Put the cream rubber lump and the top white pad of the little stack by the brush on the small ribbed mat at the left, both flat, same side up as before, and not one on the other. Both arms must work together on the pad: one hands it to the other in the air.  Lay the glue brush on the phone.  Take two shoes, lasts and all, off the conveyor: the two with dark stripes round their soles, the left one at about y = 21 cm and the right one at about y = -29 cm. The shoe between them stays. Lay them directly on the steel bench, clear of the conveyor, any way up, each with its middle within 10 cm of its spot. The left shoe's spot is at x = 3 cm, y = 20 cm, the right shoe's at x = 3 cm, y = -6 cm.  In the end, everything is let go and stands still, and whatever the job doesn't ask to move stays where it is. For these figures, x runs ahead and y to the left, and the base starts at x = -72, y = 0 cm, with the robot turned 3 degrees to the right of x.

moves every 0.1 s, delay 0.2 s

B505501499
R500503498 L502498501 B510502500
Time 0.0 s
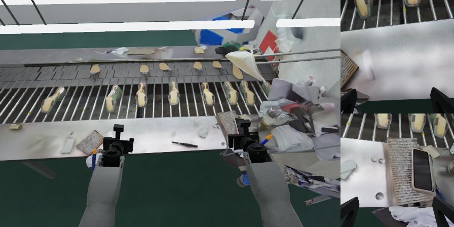C550 R586680365508561579599485502089e579651213 L437685362489562577599517501089e449651211 E500551

R500503498 L502498501 B515503500
R500502498 L501498500 B518503500
B519504500
B519504500
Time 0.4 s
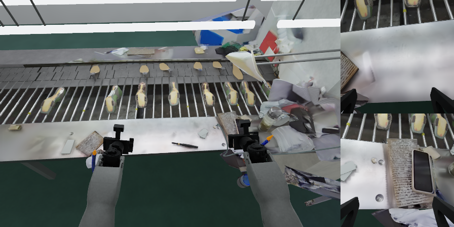C550 R586680366508561579599485502089e579651214 L437685363489562577599517501089e449651212 E500551

B519504500
B519504500
B520504500
B520504500
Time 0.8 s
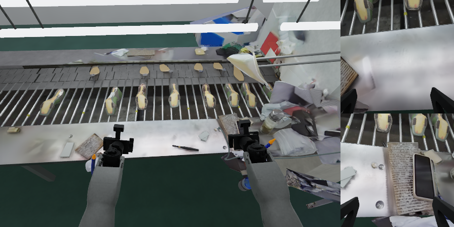C551 R584681366507561579599485502089e579652214 L435686362488562577599517502089e448652211 E500551

B520505500
B520505500
B519505500
B519504500
